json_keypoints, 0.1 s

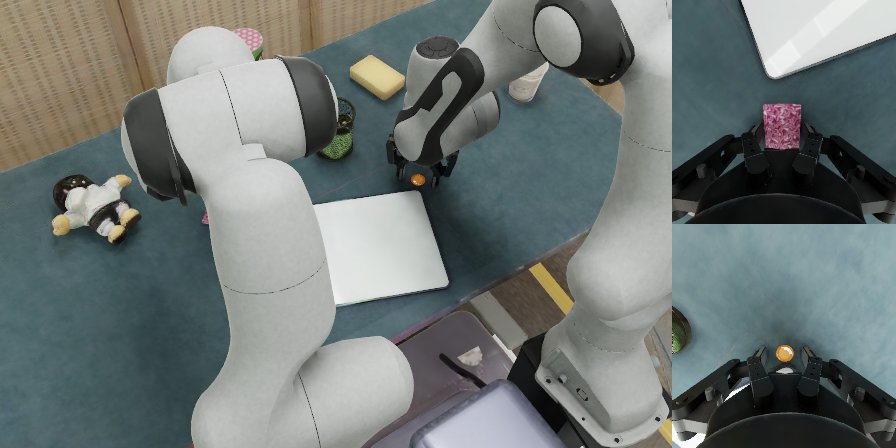R 454 -181 18, 0 0 -100, -67 -74 0, 56. L 533 188 14, -2 1 -100, -83 56 2, 60. Camera -293 346 1121, 52 -24 -82, -42 -91 0
{"right": {"points": [454.0, -181.2, 137.7, 479.8, -153.0, 17.8, 428.6, -209.4, 17.7]}, "left": {"points": [534.8, 186.9, 134.4, 499.6, 210.6, 15.1, 566.3, 166.0, 13.6]}}

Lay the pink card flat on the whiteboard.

{"right": {"points": [454.0, -181.2, 137.7, 479.7, -153.1, 17.7, 428.6, -209.3, 17.7]}, "left": {"points": [534.8, 187.0, 133.5, 516.4, 199.3, 13.9, 549.2, 177.4, 13.1]}}
